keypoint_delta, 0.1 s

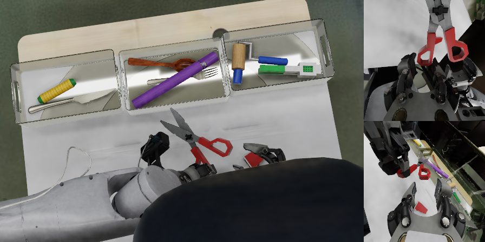R 130 943 74, -80 32 51, 40 -36 84, 48. L 52 985 35, 48 86 19, 68 -50 54, 37. Camera 1117, 0 99 16, 100 0 0

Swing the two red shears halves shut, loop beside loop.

R505499496497502495501499503 L492490523453533471502492509
